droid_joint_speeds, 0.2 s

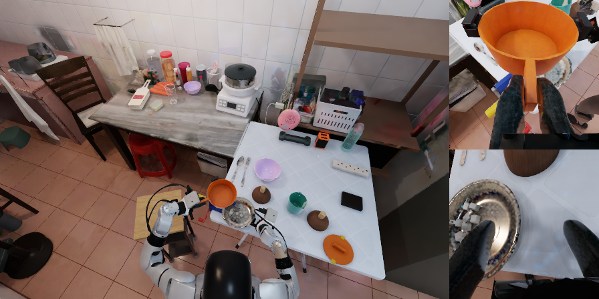R joints -12 -25 5 -20 89 43 -58, 323 -139 69, 74 9 -67, -25 -88 -40, 65. L joints -34 55 0 -16 -27 50 -60, 328 112 220, 48 -74 -47, -87 -45 -19, 10. Camera -66 -7 1034, 65 4 -76, 4 -100 -2

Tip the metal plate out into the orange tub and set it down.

[0.00, 0.02, 0.04, 0.02, -0.01, -0.04, 0.01, 0.08, 0.00, 0.00, 0.00, 0.00, 0.00, 0.00, 0.00, 1.00]
